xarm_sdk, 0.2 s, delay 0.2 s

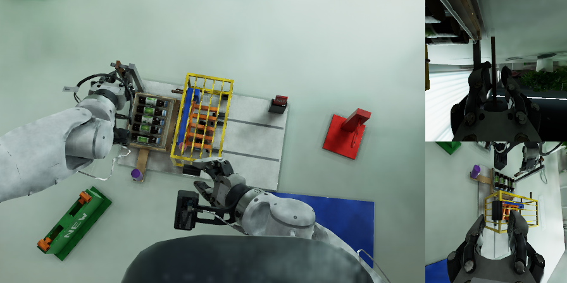R 334 31 143, 51 63 -58, 81 -13 57, 46. L 564 216 86, 73 -12 -67, 16 99 0, 19. Camera 183 5 1028, 24 0 -97, 0 -100 0
right.set_servo_cartesian([334.2, 30.9, 142.7, 135.4, -35.3, 110.4])
right.set_gripper_position(327)
left.set_servo_cartesian([564.1, 216.4, 86.4, 179.9, 47.9, 170.8])
left.set_gripper_position(132)

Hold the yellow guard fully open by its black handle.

right.set_servo_cartesian([334.4, 31.1, 143.6, 135.6, -35.1, 109.7])
right.set_gripper_position(51)
left.set_servo_cartesian([564.7, 214.3, 87.6, 180.1, 48.0, 170.3])
left.set_gripper_position(0)
